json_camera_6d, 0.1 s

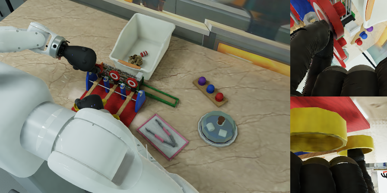R -238 69 1089, -56 38 74, 4 90 -43, 53, tips -39 -111 199, -30 -176 194, -18 -125 116, -7 -127 104, 11 -118 94. L -194 -95 1102, 30 59 75, 94 -8 -32, 0, tips 7 154 191, -1 151 182, -20 130 109, -8 128 98, 9 125 91. Camera 964, 0 -59 -81
{"right": {"position": [-0.238, 0.069, 1.089], "rotation": [0.826, 0.214, 0.521, 0.040, 0.901, -0.433], "gripper": 0.053, "thumb": [-0.039, -0.111, 0.199], "index": [-0.030, -0.176, 0.194], "middle": [-0.018, -0.125, 0.116], "ring": [-0.007, -0.127, 0.104], "little": [0.011, -0.118, 0.094]}, "left": {"position": [-0.194, -0.095, 1.102], "rotation": [0.135, -0.803, 0.581, 0.943, -0.076, -0.323], "gripper": 0.000, "thumb": [0.007, 0.154, 0.191], "index": [-0.001, 0.151, 0.182], "middle": [-0.020, 0.130, 0.109], "ring": [-0.008, 0.128, 0.098], "little": [0.009, 0.125, 0.091]}}

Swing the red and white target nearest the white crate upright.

{"right": {"position": [-0.237, 0.065, 1.084], "rotation": [0.827, 0.214, 0.521, 0.040, 0.900, -0.434], "gripper": 0.055, "thumb": [-0.038, -0.111, 0.199], "index": [-0.029, -0.176, 0.193], "middle": [-0.018, -0.125, 0.116], "ring": [-0.007, -0.127, 0.104], "little": [0.011, -0.118, 0.094]}, "left": {"position": [-0.192, -0.097, 1.101], "rotation": [0.135, -0.802, 0.582, 0.941, -0.080, -0.328], "gripper": 0.000, "thumb": [0.006, 0.154, 0.191], "index": [-0.002, 0.151, 0.182], "middle": [-0.020, 0.130, 0.109], "ring": [-0.008, 0.128, 0.098], "little": [0.009, 0.125, 0.091]}}
